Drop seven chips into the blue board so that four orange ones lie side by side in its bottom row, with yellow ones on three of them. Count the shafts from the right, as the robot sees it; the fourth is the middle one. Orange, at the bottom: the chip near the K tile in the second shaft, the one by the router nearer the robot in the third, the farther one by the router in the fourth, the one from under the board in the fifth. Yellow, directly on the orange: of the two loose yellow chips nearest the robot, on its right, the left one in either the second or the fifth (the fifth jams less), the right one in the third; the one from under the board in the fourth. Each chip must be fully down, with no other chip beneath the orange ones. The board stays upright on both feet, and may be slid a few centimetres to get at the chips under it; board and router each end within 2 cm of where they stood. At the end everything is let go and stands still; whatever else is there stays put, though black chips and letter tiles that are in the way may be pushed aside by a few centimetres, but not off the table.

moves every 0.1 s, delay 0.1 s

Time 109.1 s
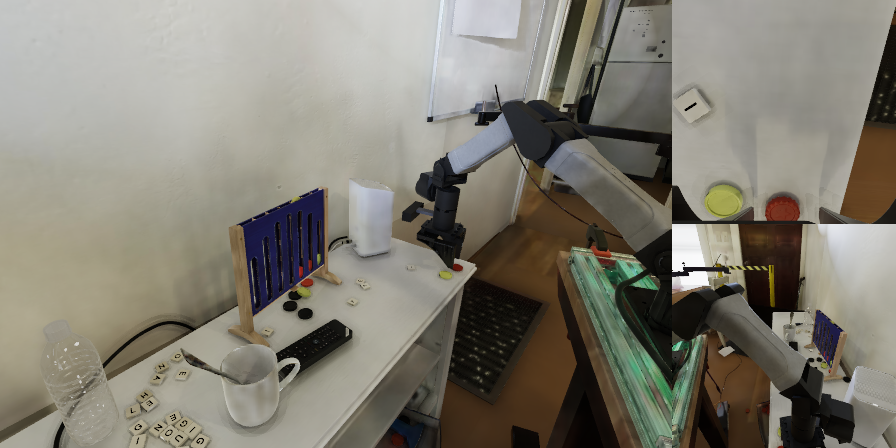C524 R580622458499600503556498583056

R503512494497500499500
R500505498
R500502499
R500502499
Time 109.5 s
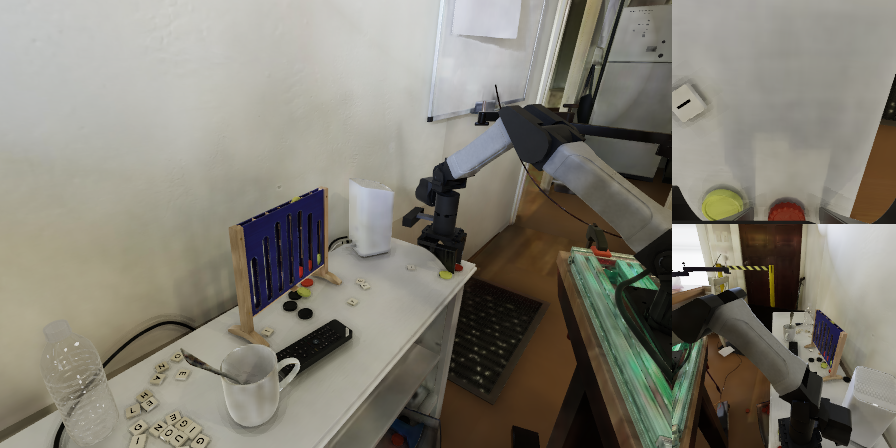C524 R580625456500600500556499583056

R500502499499500500466
R500502499499500500466
R501502499500500499481
R501502500500500499495
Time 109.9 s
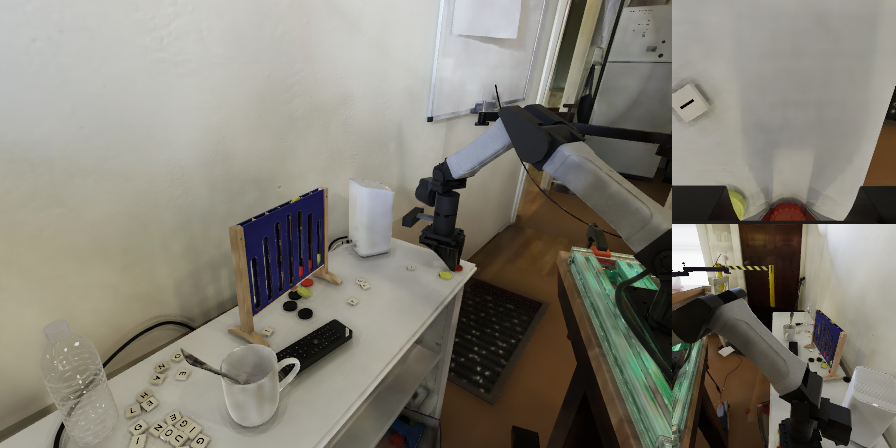C524 R580625456500600500556500583028

R501502500500500500495
R501502500500500500495
R499497502500500501505
R498492505501500502500
R496482510502500503500
R494473515504500505500
R490460522506500508500
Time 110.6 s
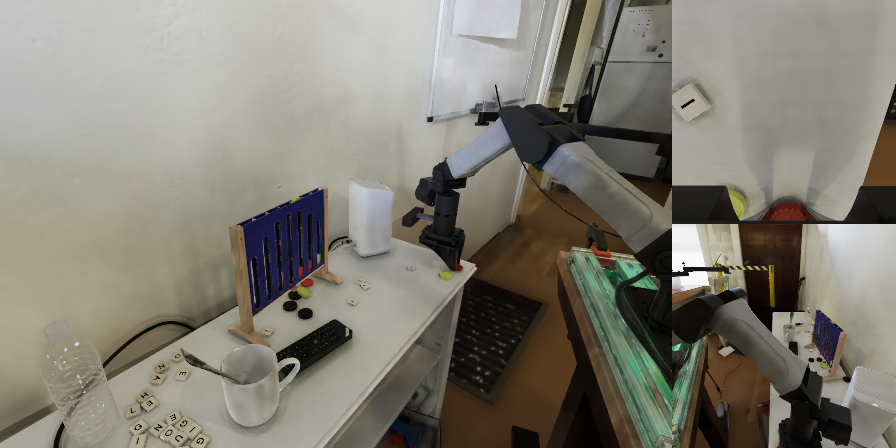C524 R580625456500600500556500583028

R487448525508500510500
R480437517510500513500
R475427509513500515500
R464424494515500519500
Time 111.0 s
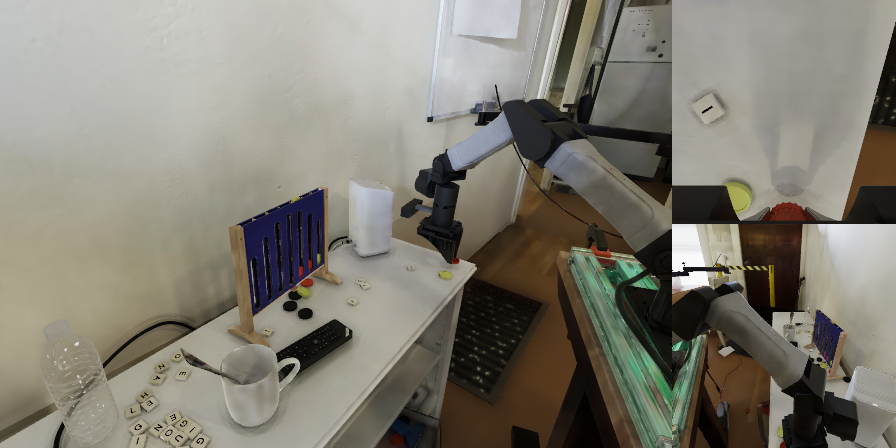C524 R577618458495600502556502583028

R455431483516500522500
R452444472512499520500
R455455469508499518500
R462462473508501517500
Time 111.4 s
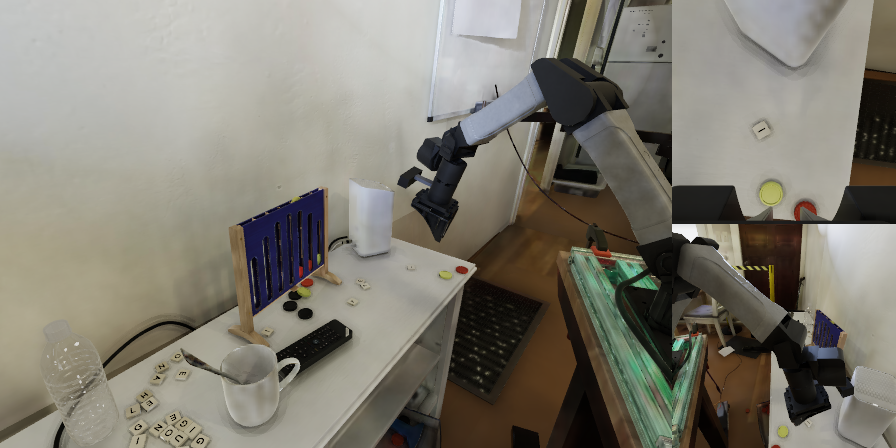C524 R567603455478596518555497583023

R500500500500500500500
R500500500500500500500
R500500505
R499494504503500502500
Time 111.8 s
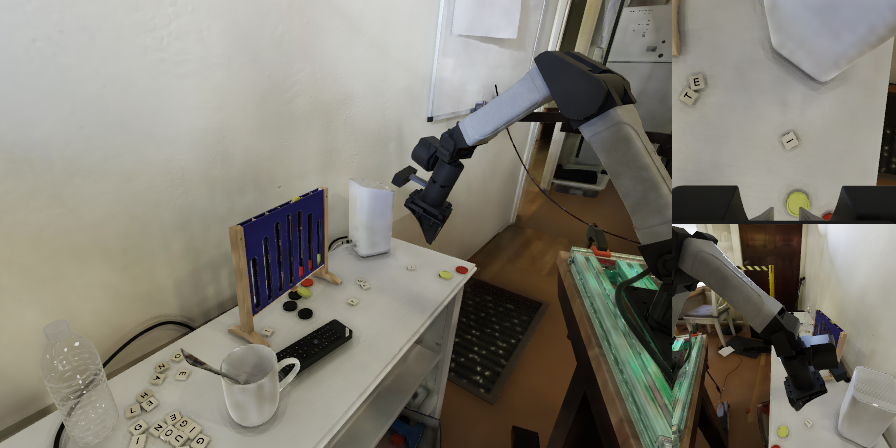C524 R559601449471594519554500584021

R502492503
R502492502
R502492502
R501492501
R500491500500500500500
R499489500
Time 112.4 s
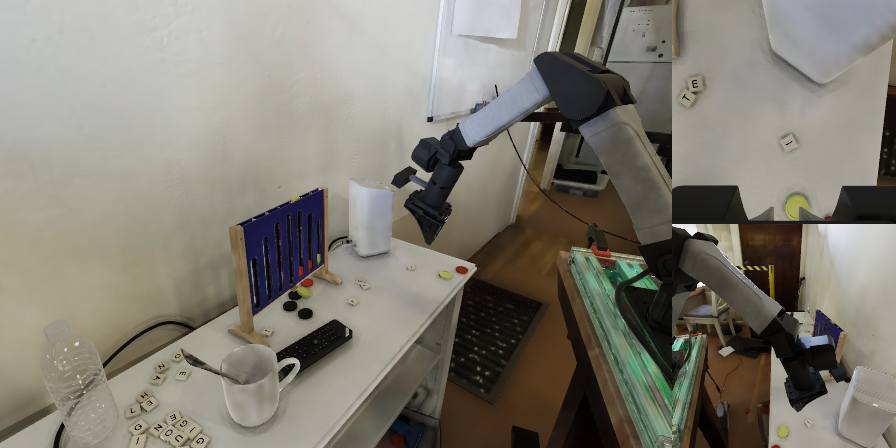C524 R559602449471594519554499584021

R499489501
R497488504
R498488504
R498488505
R498488505
R498488505
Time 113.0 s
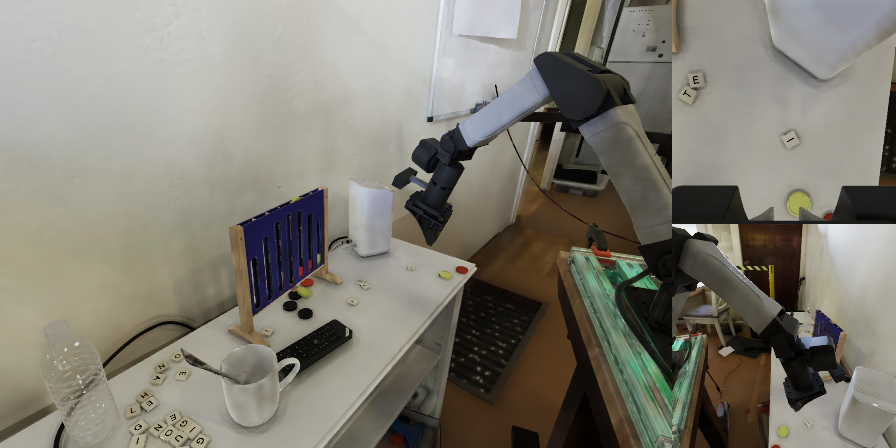C524 R560602448472594518554500584021

R497488505
R496488506
R497489505
R498491504
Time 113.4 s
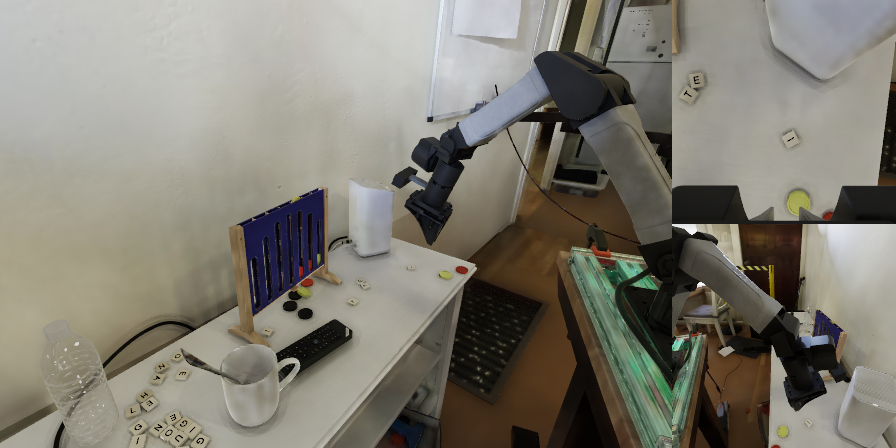C524 R560601449472594518554500584021

R499493502
R499497501
hold
hold
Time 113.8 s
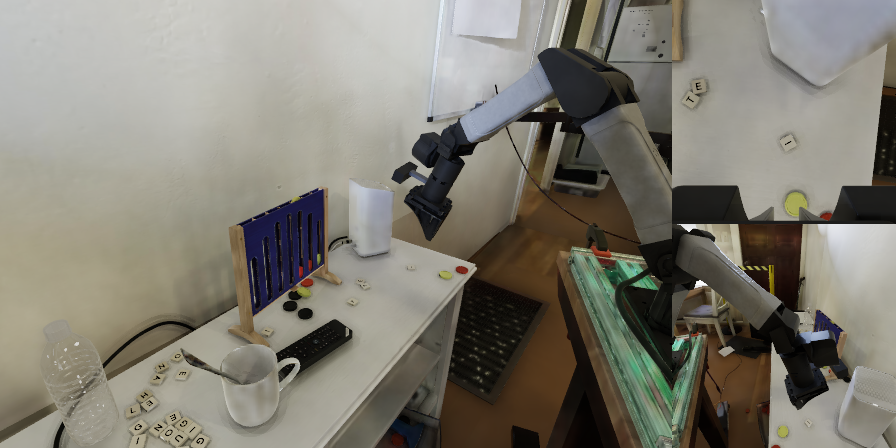C524 R559599450471594520554499584021

hold
R506504501498500498500
R512508501496500496500
R521515504495500492509
R531524507493501489509
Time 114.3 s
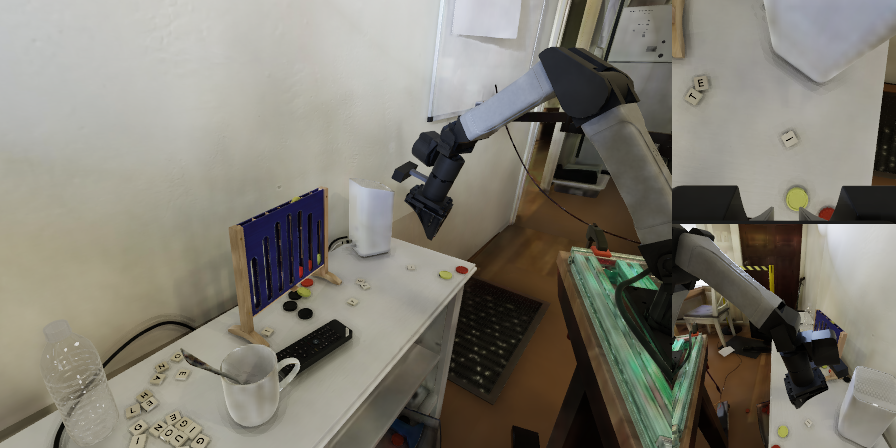C524 R560598449472594518554500584021

R540535507491501486511
R543542504490500484506
R538540502491499485500
R530534502492499487504
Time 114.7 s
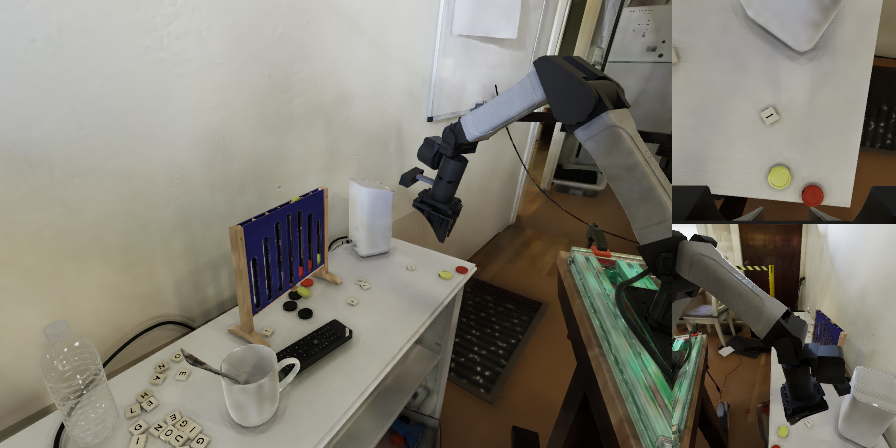C524 R570602451483598511556500583038

R525529502494499490505
R523528502494499491500
R522527500494499492500
R518525498495499493500
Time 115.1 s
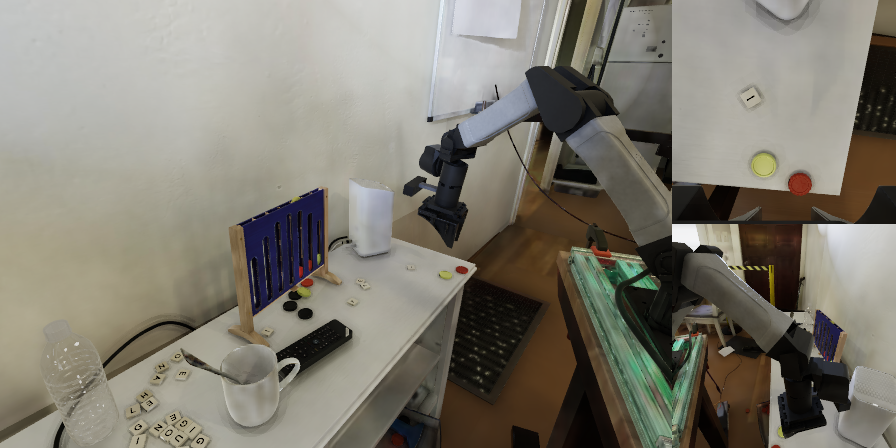C524 R575605453491599507556499583042

R516524497495499494500
R515524496494499494500
R516525497494499494500
R517526497494500494500
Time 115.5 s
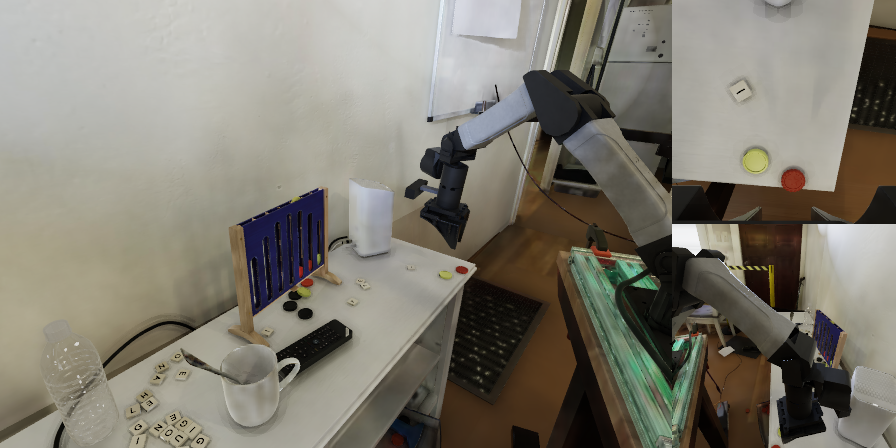C524 R578606454494600506555499583042

R517525496494500494500
R515524496495499494500
R513522495495499495500
R511521495495499496500
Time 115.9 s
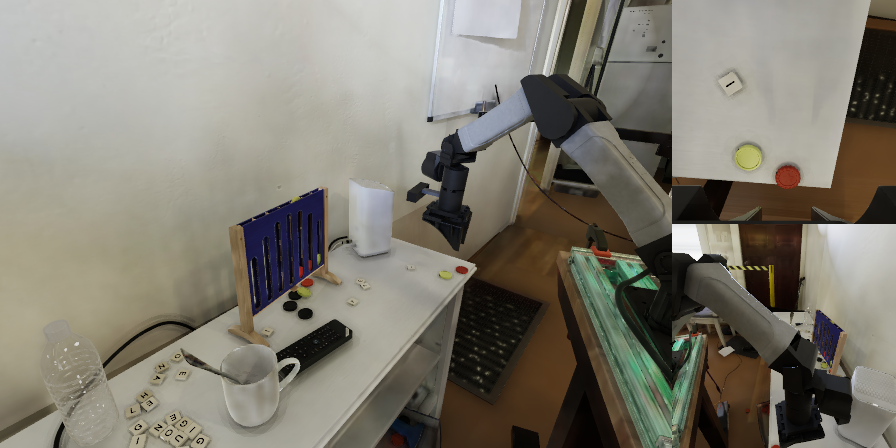C524 R580608454497600504556498583042

R510521495496499496500
R509521495496500496500
R509521494495500496500
R509521494495500497500
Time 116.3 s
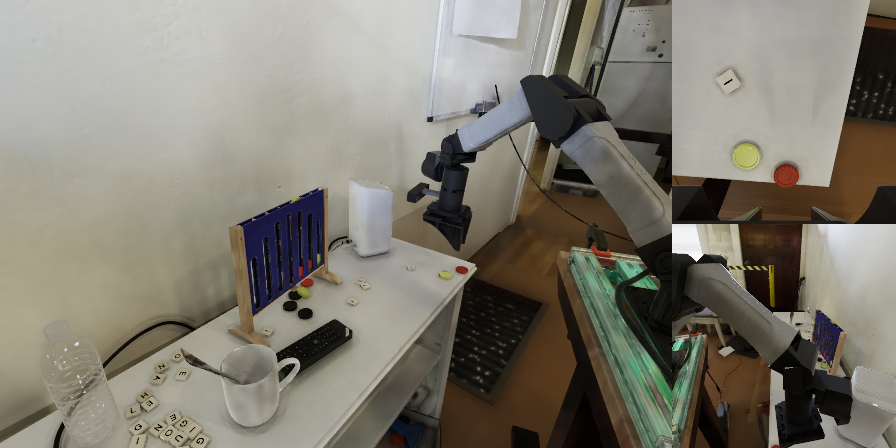C524 R580608454497600504555498583042

R508518494496500497500
R506510496
R503504498
R501502498
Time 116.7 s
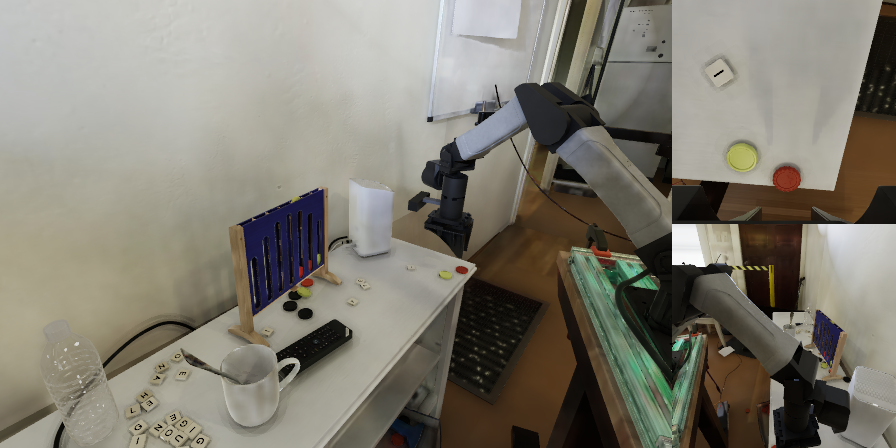C524 R582613453500600501556499583042

R500502498
R501502498
R501502498
R501502498
R501502498
R500501498
R500501498
hold
R500501498
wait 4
R500507500
R501515500
R501521500
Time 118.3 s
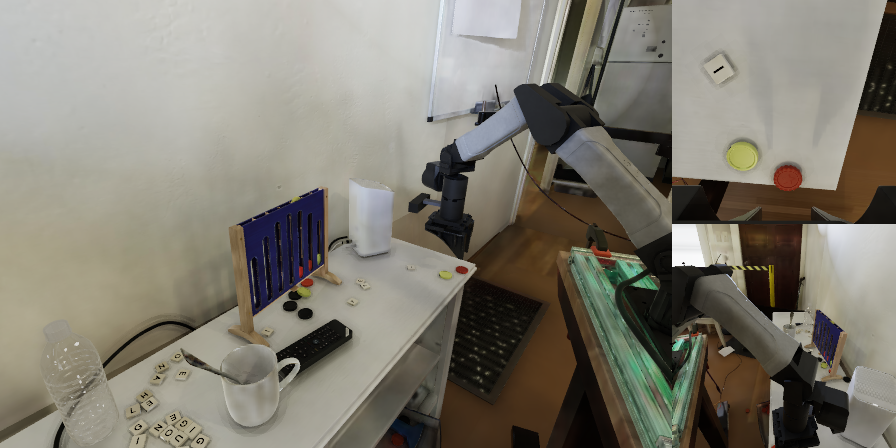C524 R583613453501600500555500583042

R501521500
R500516501
R499511503
R499509504
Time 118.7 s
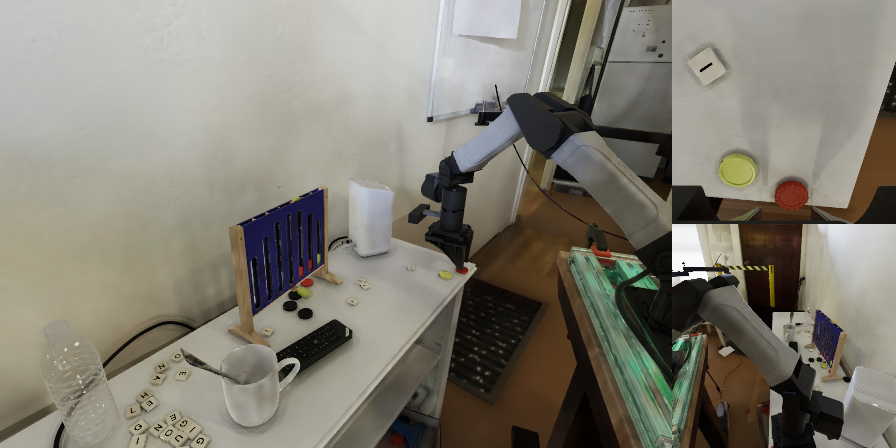C524 R583621452501600498555501583042

R499508504
R499506503
R500506503
R499507503
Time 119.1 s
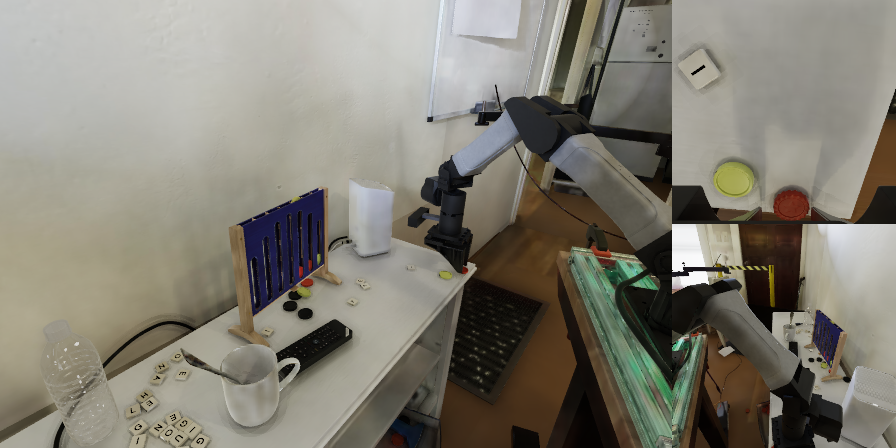C524 R583623452501600499555501583042

R499507504
R500507503
R500504503
R499502504
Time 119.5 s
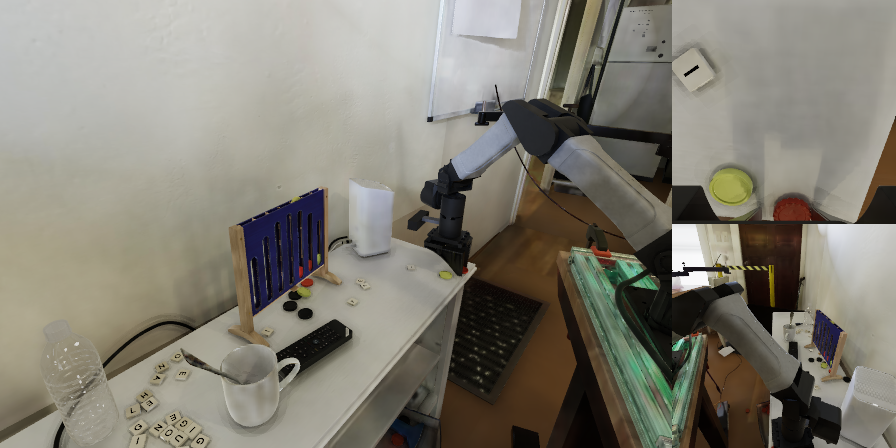C524 R583625452501600498555501583042

R499502504
R499502504
R499502504
R499502504
R499502504
R499502503
R499502503
R499502503501500501480
R499502503501500501480
R500502501500500501492
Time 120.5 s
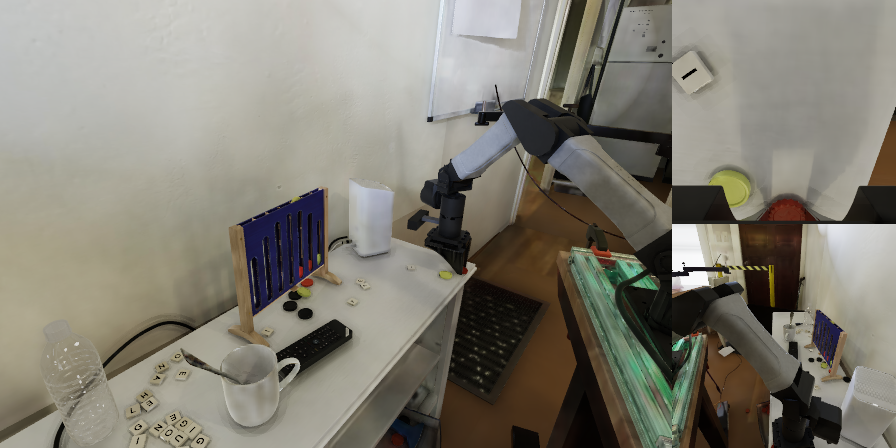C524 R583625452501600499555500583030

R500502501500500501494
R500502501500500501494
R500501501500500501494
R499496504501500502504
R497491507502500503500
R495482511503500505500
R493472516504500506500
R490458523506500509500
R487444529508500511500
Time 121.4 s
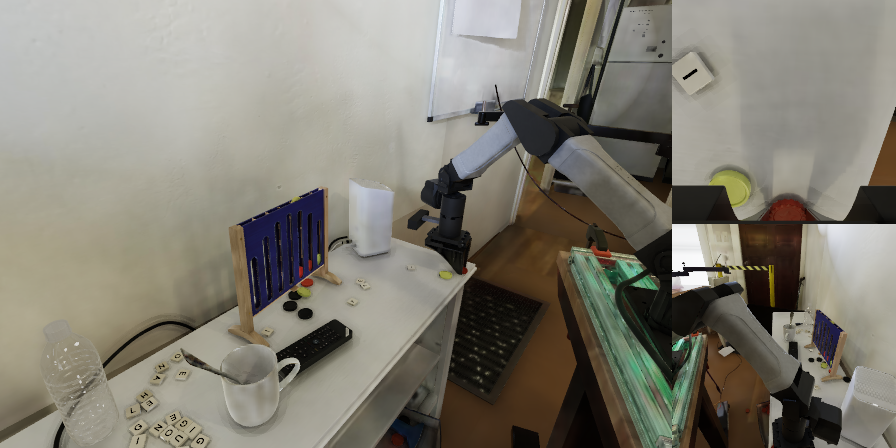C524 R583625453500600499556501583029

R478432520510500513500
R469424509512499515500
R456424492514499519500
R447432478514499522500
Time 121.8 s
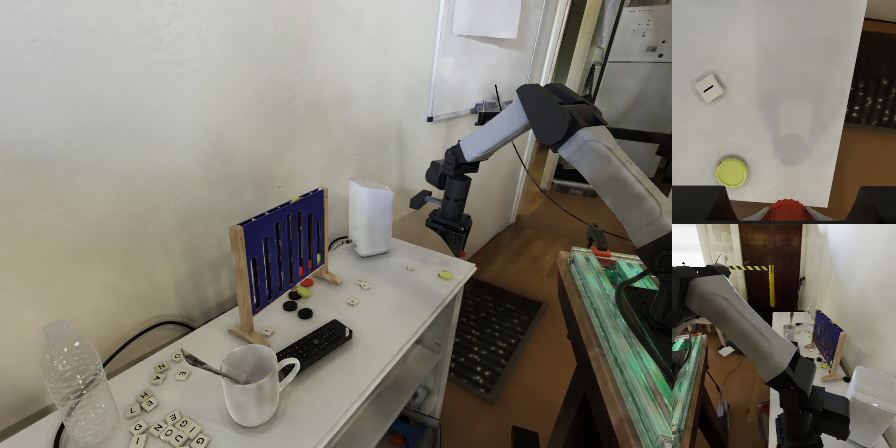C524 R582615457493600505556500583029

R444446467510499521500
R448455465507499519500
R455460469506500518500
R459461471506501517500
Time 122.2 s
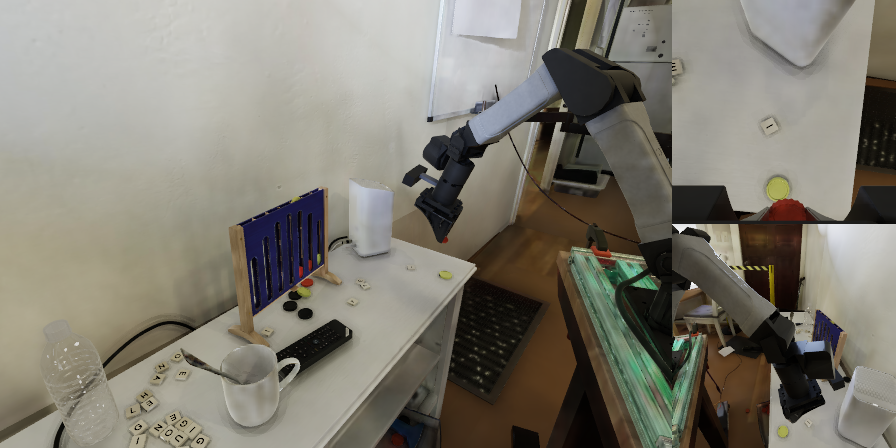C524 R567601452474594521554497584029

R459459472507501518500
R457458471507501518500
R458458470507501517500
R459459470507501517500
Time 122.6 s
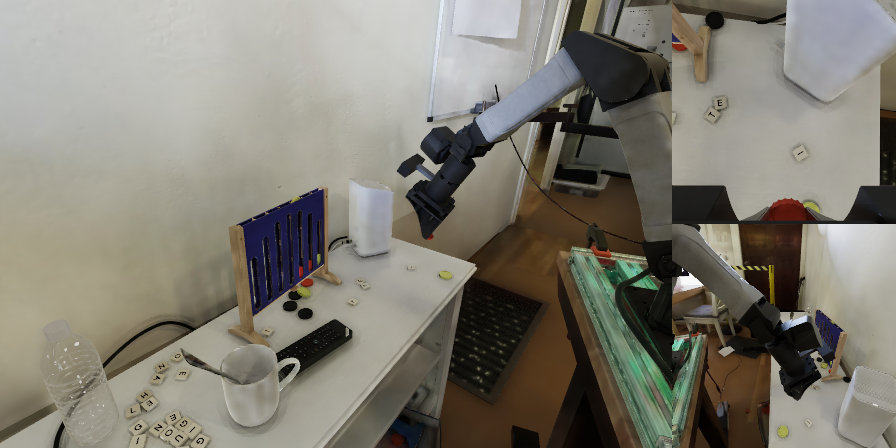C524 R554594444458586531555497583029

R461461470506501517500
R463461470506501517500
R464462471506501516500
R465462471507502515500
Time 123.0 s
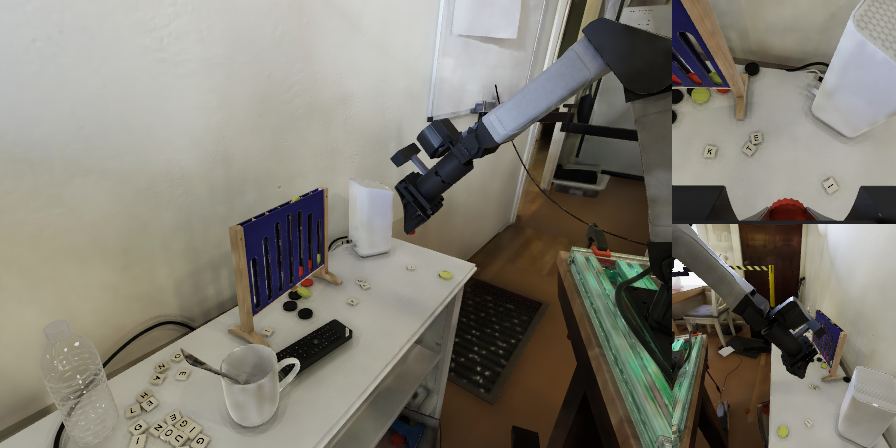C524 R541587437444574537554498584029

R465462472507502515500
R467462472507502515500
R468463473507503515500
R469464474507503515500
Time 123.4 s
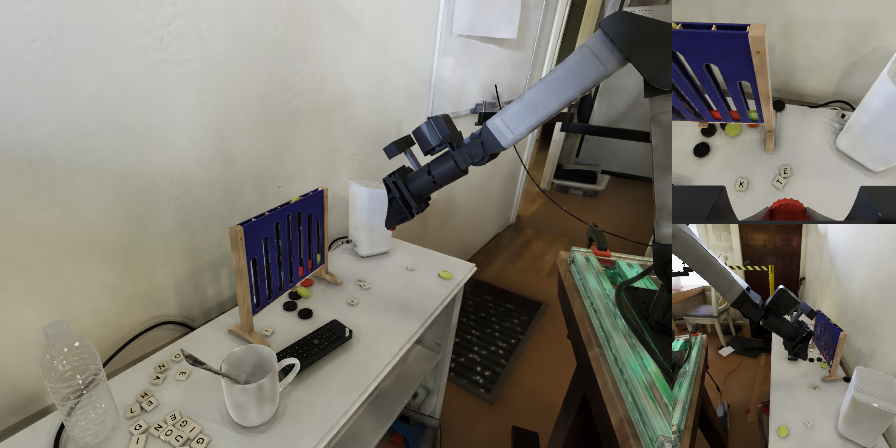C524 R529580429433561543553499585029

R468464474507503516500
R470464474507503515500
R469464476507503515500
R468465478507502516500
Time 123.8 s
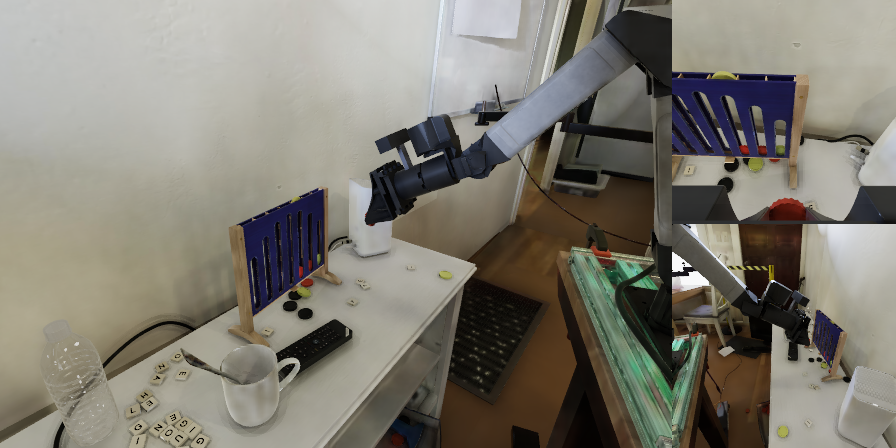C524 R516574422425545548554499584029

R470468481507502515500
R470477482506502513500
R468486484505502511500
R469490486505502510500
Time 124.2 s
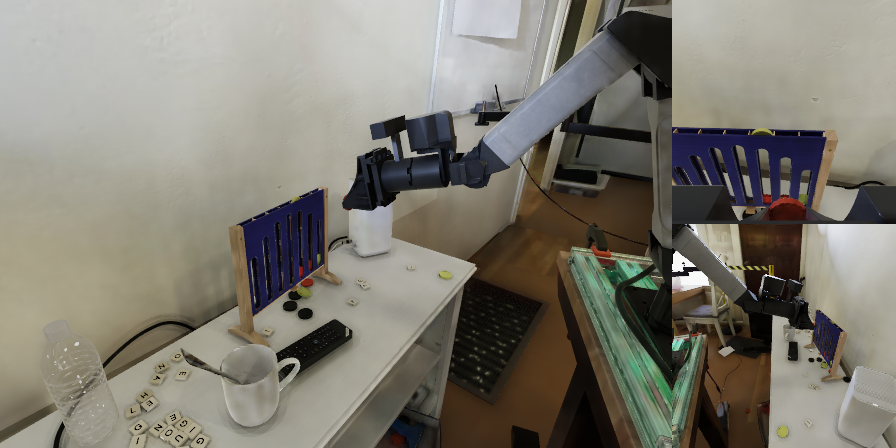C524 R505564417418525552554499584029

R469485491505502510500
R470478496505502511500
R473475498505502511500
R477478498504501509500
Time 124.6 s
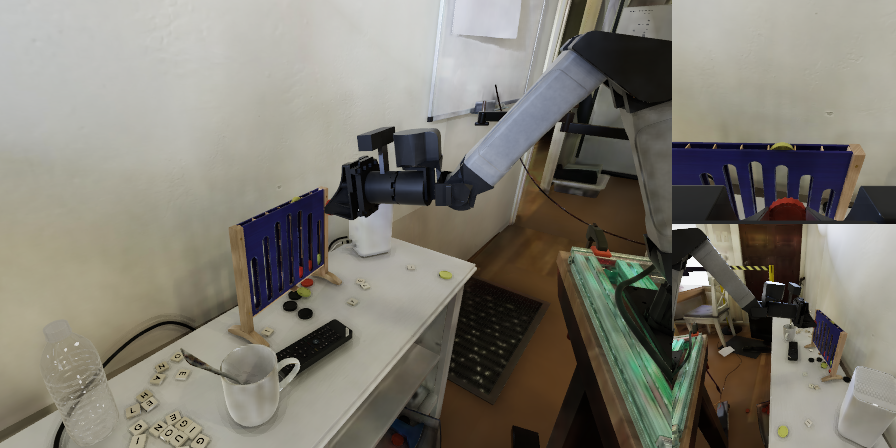C524 R497565415417516554555499584029

R484483497502500505500
R485484496502500504500
R485482496503499505500
R483481496503499506500
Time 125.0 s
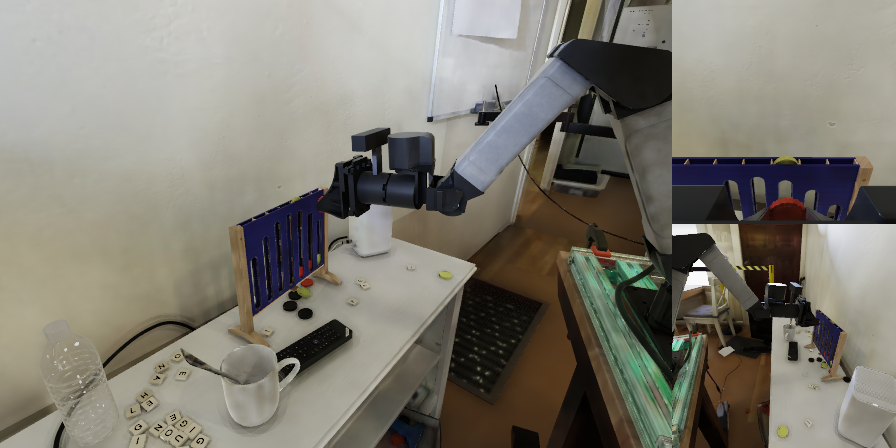C524 R493563415418510556556500583029

R483482496503499505500
R485483496503499504500
R485483495503499505500
R485482495503499505500
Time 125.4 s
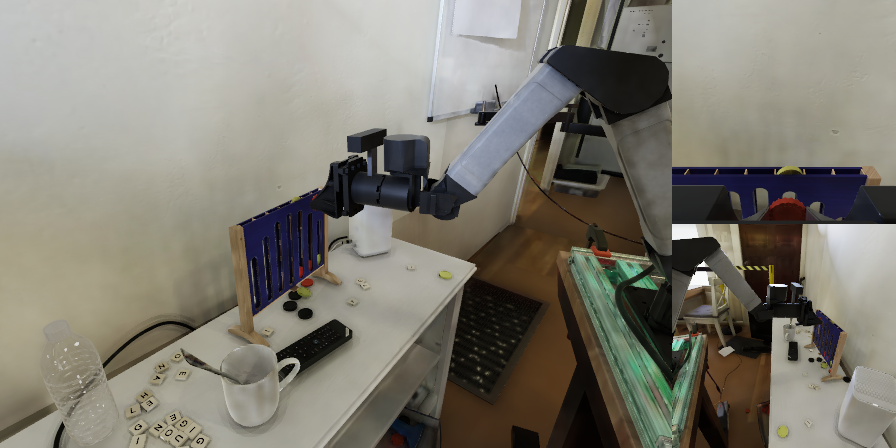C524 R490562416417505556556500583029

R487484495502499504500
R490485495501499503500
R491484495501499503500
R491483495501499503500
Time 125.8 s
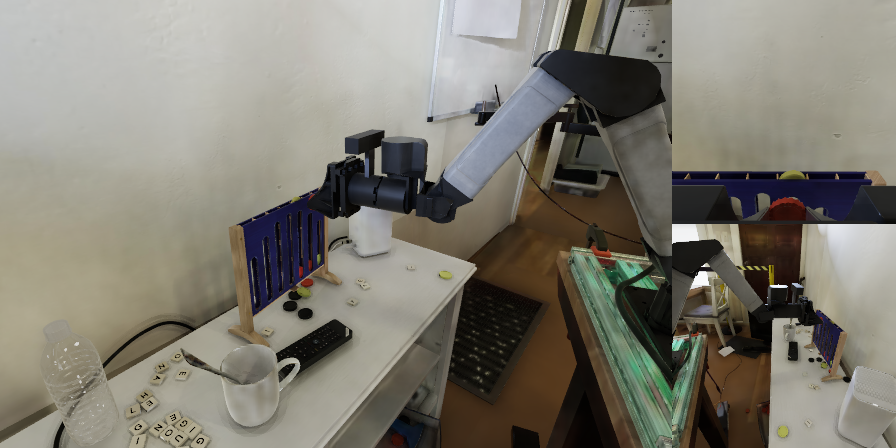C524 R489562416417503556556500583029

R491483495501499503500
R492484495501499503500
R494487495
R497492496
R499494499
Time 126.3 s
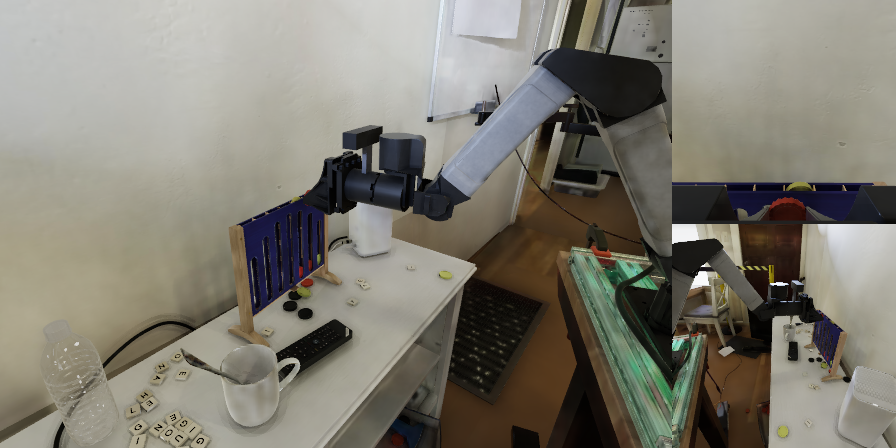C524 R487560415417501555555501583029

R500495500
R500495500
R500494500
R500495500
R500495500
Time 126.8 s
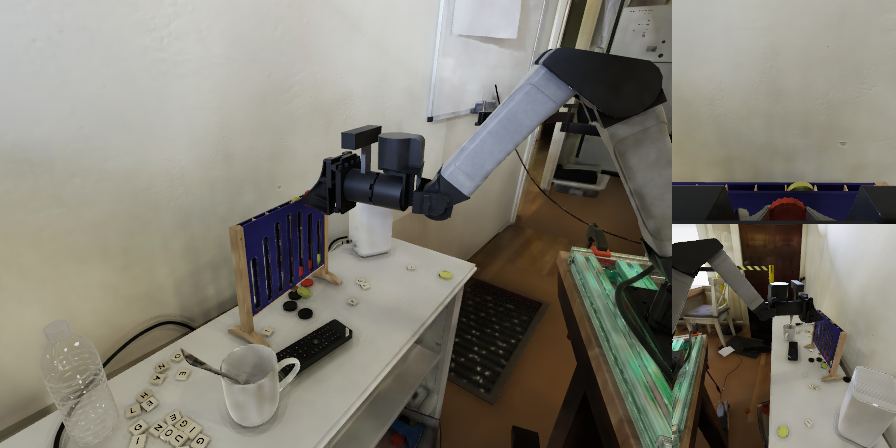C524 R487560415417502555555500583029

R500495500
R500495500
R500495500
R500495500
R500495500
R500495500
R500496500
R500498500
hold
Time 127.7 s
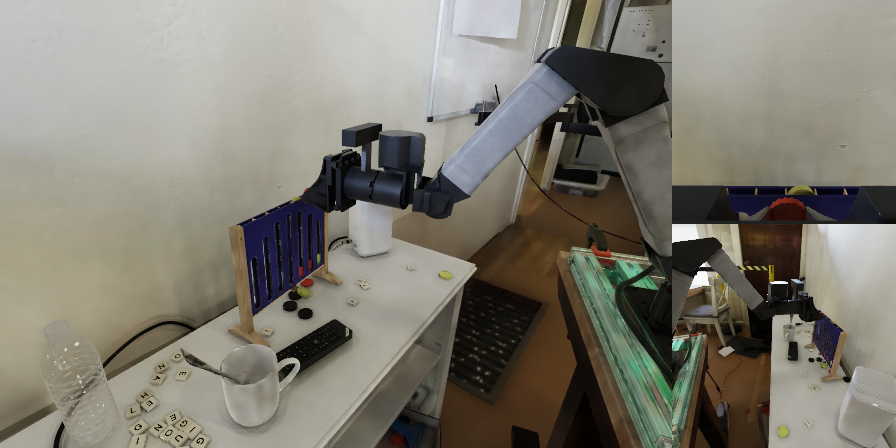C524 R487558415417501555555501583029

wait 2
R496499501
R491497502
R485496503
R482500504
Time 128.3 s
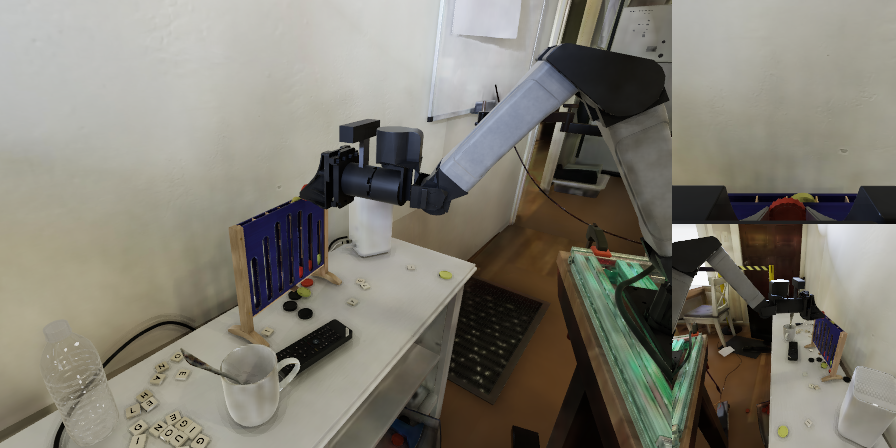C524 R485556416417500555555501583029

R486509502
R487522502499500497500
R488533502498500494500
R487537502498500493500
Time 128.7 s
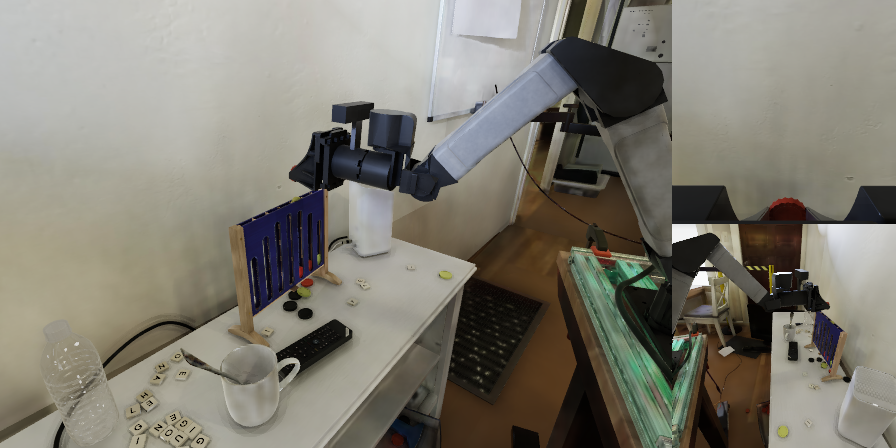C524 R481548417417494555555502583029

R491533501498500494500
R491530501499500495500
R491530501499501496500
R491532501499501495500
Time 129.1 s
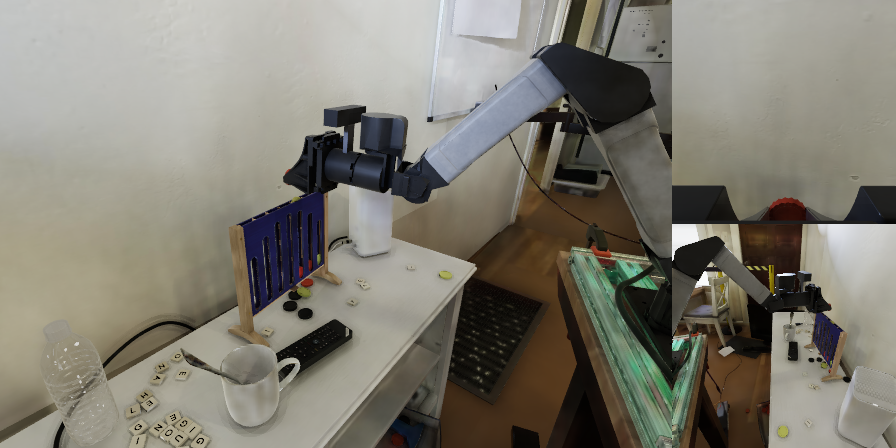C524 R478550417417495555555502584029

R492534501499500494500
R493532501499500494500
R495531502499500495500
R496531501499500495500
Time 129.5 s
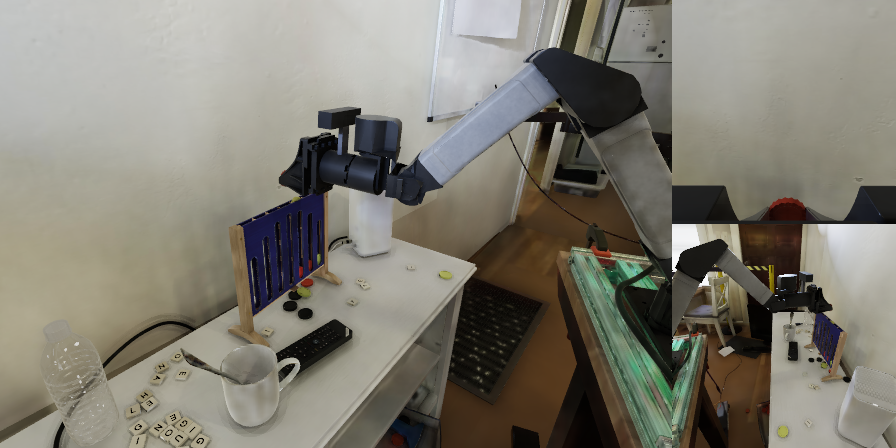C524 R476550417417495555555502583029

R497532501499500494500
R497531501499500495500
R497529501499500495500
R497529501499500495500
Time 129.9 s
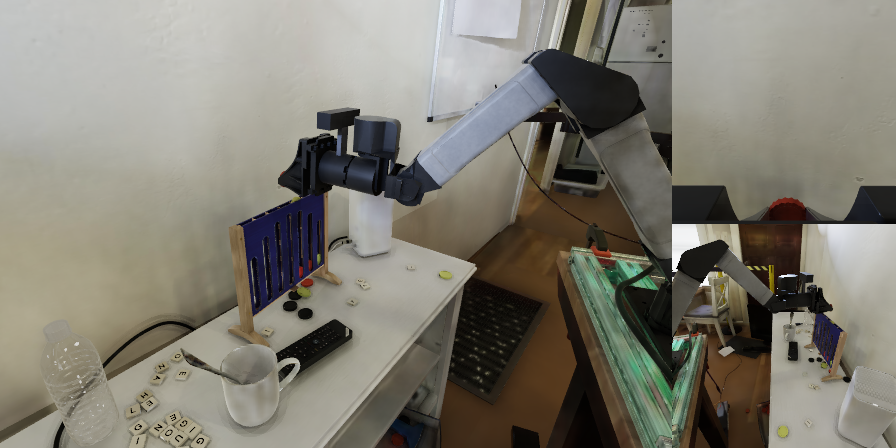C524 R475551418417496555555502583029

R499526500499500495500
R499515500
R500505500
hold
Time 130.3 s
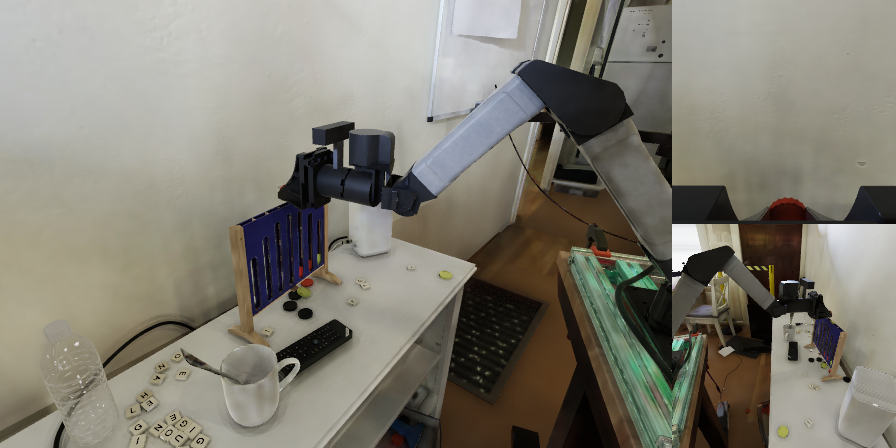C524 R475558418417500555555500583029

hold
R500503500
R500505500
R500508499499500499500
R500509500
R500509500
R500508500499500499500
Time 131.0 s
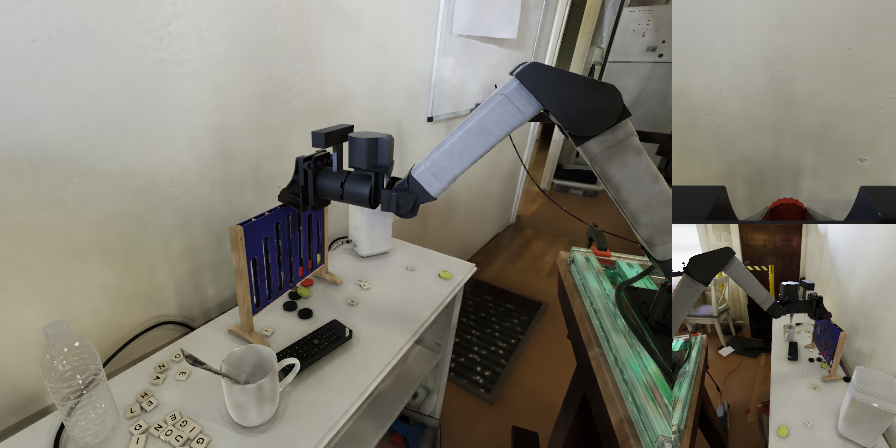C524 R475560418417501555555500583029

R500506500
R500504500
R500503500
R500503500
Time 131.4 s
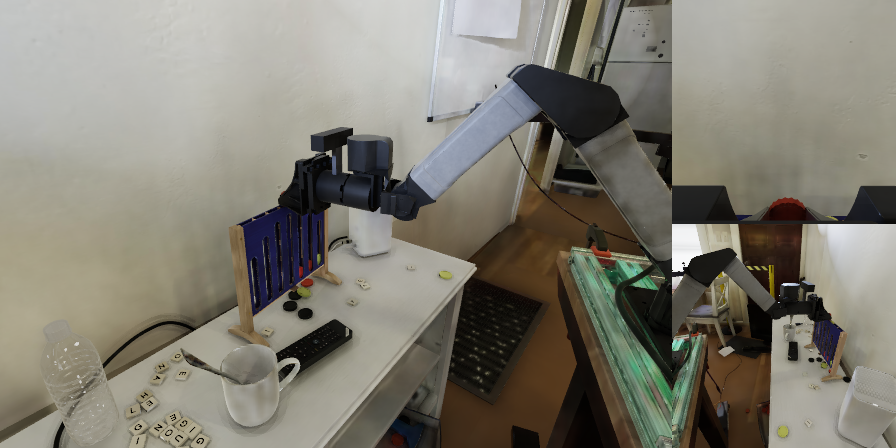C524 R475561418417502555555499583029

R500502500
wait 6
R499500500
hold
R498500501
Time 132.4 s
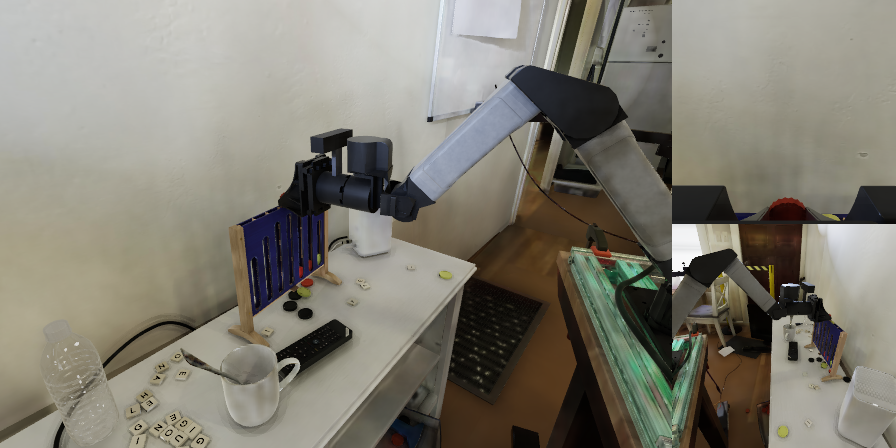C524 R475562418417502555555499583029

R498499501
R498498501
R499497501
R499497501
R499497501
R499498501
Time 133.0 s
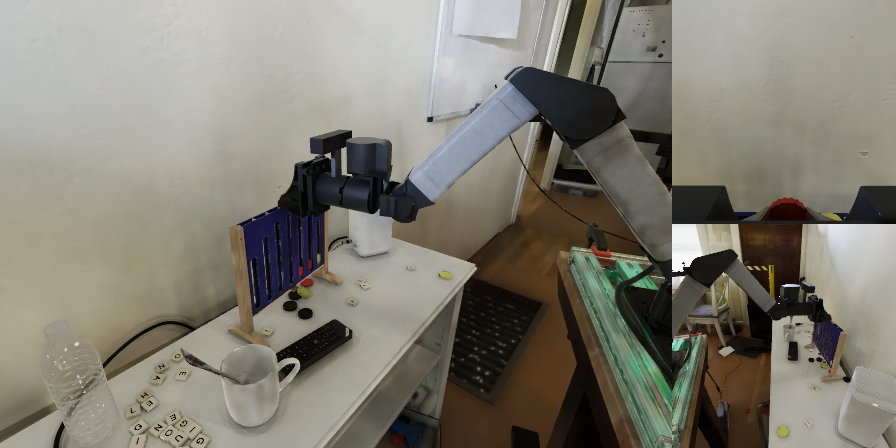C524 R474562418417502555555500583029

hold
hold
hold
R500500500499500500514
R500500500499500500510
